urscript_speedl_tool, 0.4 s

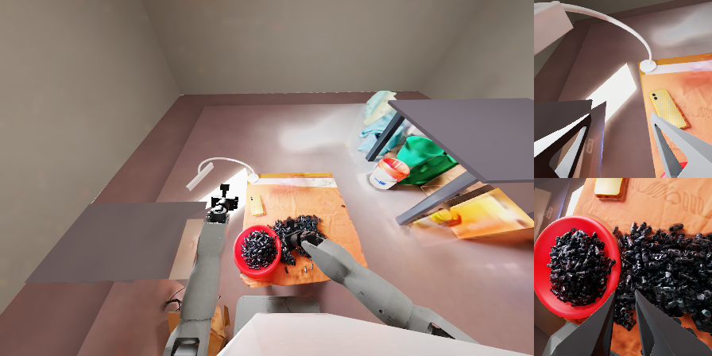R 105 834 257, -34 89 31, 89 20 41, 28. L -228 714 447, -9 58 81, 99 15 0, 89. Base. Camera 938, 0 77 64, 100 0 0

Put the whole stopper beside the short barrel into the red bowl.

speedl(in_tool([-0.015, -0.148, 0.027, 0.10, -0.01, -0.32]), a=5) # right
rq_move(255) # right
speedl(in_tool([0.000, 0.000, 0.000, 0.00, 0.00, 0.00]), a=5) # left
rq_move(2) # left
set_base([0.000, 0.000, 0.000])
